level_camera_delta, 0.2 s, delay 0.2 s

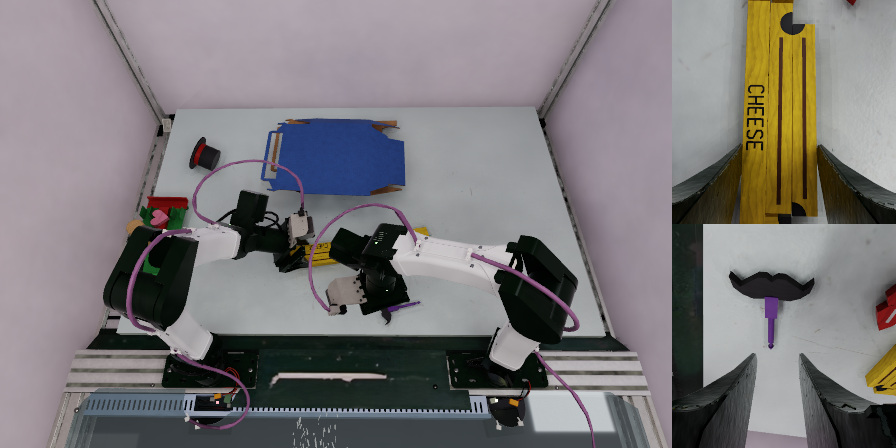R 103 874 308, 1 100 -5, -29 5 96, 30. L -95 912 435, 82 55 12, 14 0 -99, 54. Camera 941, -2 87 49, 100 3 0

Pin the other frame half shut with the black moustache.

R500516493508505488499 L502499507499515498459
